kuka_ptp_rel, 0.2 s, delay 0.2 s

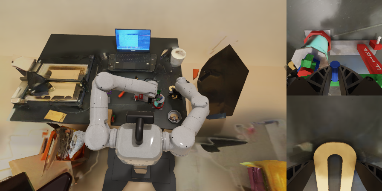R joints -14 -54 -22 -51 -75 -48 4, 558 -289 13, 19 4 -98, -20 98 0, 69. L joints -17 -84 30 -94 12 -9 -55, 431 -70 167, 33 -7 -94, 22 98 0, 15. Camera -198 -22 1261, 50 2 -86, 5 -100 1

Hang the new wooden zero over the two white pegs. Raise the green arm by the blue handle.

R: PTP_REL {A1 1.41, A2 7.98, A3 3.92, A4 -11.41, A5 12.41, A6 1.98, A7 13.12}
R: GRIP(28.0)
L: PTP_REL {A1 -0.10, A2 6.01, A3 -0.77, A4 -2.78, A5 1.01, A6 -1.11, A7 5.20}
L: GRIP(0.0)
